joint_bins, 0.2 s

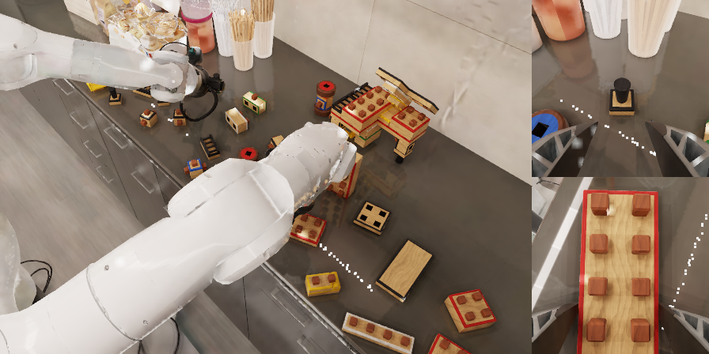R joints 18 -80 -62 -56 65 -12 60, 512 -97 13, -10 24 -97, 92 40 0, 63. L joints 0 -48 22 -75 -133 0 56, 648 341 52, 64 39 -66, 53 -85 1, 43. Camera 133 -458 807, 42 46 -78, 74 -67 0

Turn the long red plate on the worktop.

137 130 129 123 131 132 132 72 116 139 132 122 131 165 120 149
